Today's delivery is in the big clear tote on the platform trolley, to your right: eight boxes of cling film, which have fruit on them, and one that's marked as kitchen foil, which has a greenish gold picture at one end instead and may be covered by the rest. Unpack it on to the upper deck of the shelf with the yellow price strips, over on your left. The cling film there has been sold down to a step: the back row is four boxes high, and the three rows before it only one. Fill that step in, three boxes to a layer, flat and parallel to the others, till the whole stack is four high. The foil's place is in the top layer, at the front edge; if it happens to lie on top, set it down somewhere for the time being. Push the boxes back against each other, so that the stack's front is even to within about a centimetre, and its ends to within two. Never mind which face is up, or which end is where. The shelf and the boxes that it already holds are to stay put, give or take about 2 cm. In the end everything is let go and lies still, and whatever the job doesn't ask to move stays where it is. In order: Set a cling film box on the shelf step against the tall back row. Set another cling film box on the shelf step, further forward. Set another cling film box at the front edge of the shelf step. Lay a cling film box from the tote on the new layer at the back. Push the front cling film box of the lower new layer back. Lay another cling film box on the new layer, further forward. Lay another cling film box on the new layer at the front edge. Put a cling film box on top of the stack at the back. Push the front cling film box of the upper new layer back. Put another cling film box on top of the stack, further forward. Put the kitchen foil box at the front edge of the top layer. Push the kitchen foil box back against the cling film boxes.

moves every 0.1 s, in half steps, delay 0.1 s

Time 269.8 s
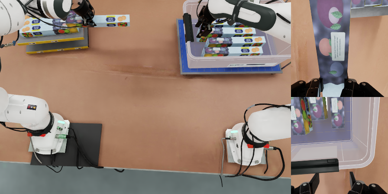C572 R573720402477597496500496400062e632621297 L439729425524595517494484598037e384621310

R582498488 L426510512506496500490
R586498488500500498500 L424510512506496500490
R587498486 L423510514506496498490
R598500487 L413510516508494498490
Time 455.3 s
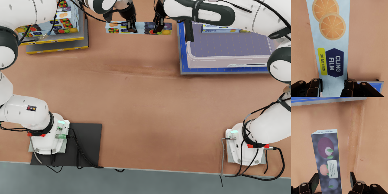C572 R520715407473596498497497400064e618631320 L493723409525597501501499600037e393627327

R615500511504498496500 L398484505510498498490
R586506502 L420488498508498496490
R584508504 L422490500508498496490
R586508508 L420492502508498496490
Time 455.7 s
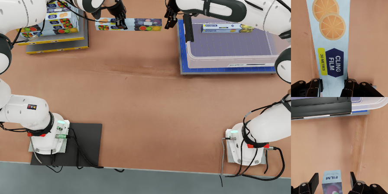C572 R534715411474597498498498400064e623628317 L481721413525597504499496600037e390624320

R597506513506500496500 L410492506510498496490
R582502506506500496500 L426492502508500496490
R584502506506500498500 L422492502508500498490
R586502506 L420490502508498498490
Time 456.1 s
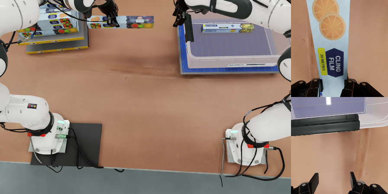C572 R543716416475597499498498400064e625628317 L472720415526596507498493600037e388623316

R597504511 L412490506510498496490
R580502508504498498500 L428492501508498496490
R583502510 L424492502508498496490
R583504510 L422490502508498496490
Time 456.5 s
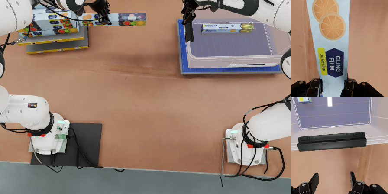C572 R555717420475597499498499400064e627627316 L461719418525596510496491600037e387621311

R593504512504498496500 L414490506510498496490
R576502504 L428492501510498496490
R580502504 L424492502510498496490
R582502504 L422492502510498496490
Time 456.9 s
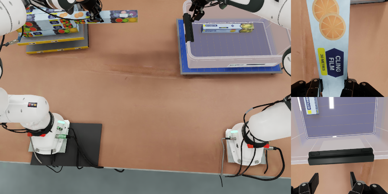C572 R565719425476597500499500400064e629627317 L452718421526596512495489599037e386621308

R593504510 L414490506510498496490
R576502502 L430492501508500498490
R578504506504498498500 L428490501508498498490
R578506508 L426490502508498496490
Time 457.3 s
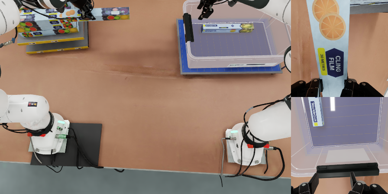C572 R576720429476597500499500400064e631627318 L441717424526595515493486599037e385620306

R587508512 L418490504510498496490
R570506507 L432492499508500496490
R575508510 L428492499510498496490
R575510514 L428492501510498496490
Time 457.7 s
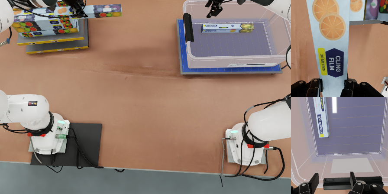C572 R587720433477597501499501400064e633627318 L431716427525595518492484598037e384620304

R583512520502498498500 L418492504510498496490
R567512517 L434494499510498496490
R569512521 L430494499510498496490
R569512527 L430496499510498496490
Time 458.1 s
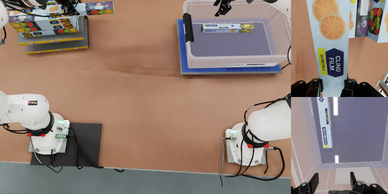C572 R600722437478597502499502400064e636627319 L420715430525594521490481598037e382620303

R580510532 L420496500512498495490
R563508527 L436496497510498496490
R565514529500498498500 L432498495508500496490
R568520531 L430498495508500496490
